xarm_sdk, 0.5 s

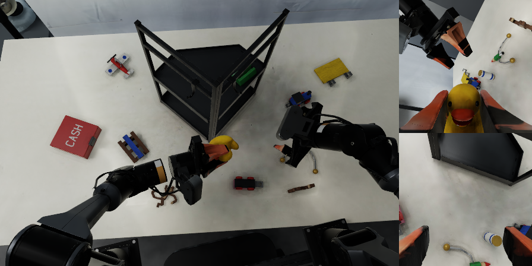R 286 -178 173, 37 33 -87, 84 -51 16, 83. L 235 -6 192, 22 -96 -19, -42 9 -90, 33. Camera 73 59 874, 31 -2 -95, -8 -100 -1
right.set_servo_cartesian([285.9, -177.7, 173.4, 169.3, -27.8, 64.0])
right.set_gripper_position(703)
left.set_servo_cartesian([235.4, -6.1, 191.8, -102.0, -22.5, -162.7])
left.set_gripper_position(278)

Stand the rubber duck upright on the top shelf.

right.set_servo_cartesian([338.5, -209.3, 133.9, 158.9, -34.2, 47.6])
right.set_gripper_position(709)
left.set_servo_cartesian([270.9, 59.0, 220.3, -98.7, -41.7, -147.7])
left.set_gripper_position(186)
